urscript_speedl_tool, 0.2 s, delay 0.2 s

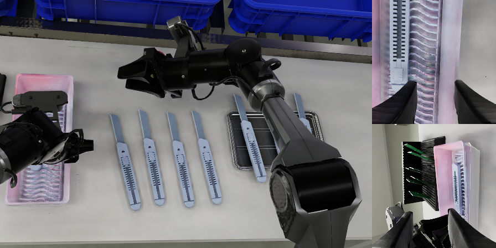R 14 670 428, -88 47 11, 48 88 3, 32. L -111 793 324, -1 95 30, 99 -3 12, 36. Camera 875, 16 88 45, 98 -18 0

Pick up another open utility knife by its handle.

speedl(in_tool([0.000, 0.000, 0.000, 0.00, 0.00, 0.00]), a=5) # right
rq_move(176) # right
speedl(in_tool([-0.034, 0.128, -0.014, -0.02, -0.05, -0.16]), a=5) # left
rq_move(142) # left
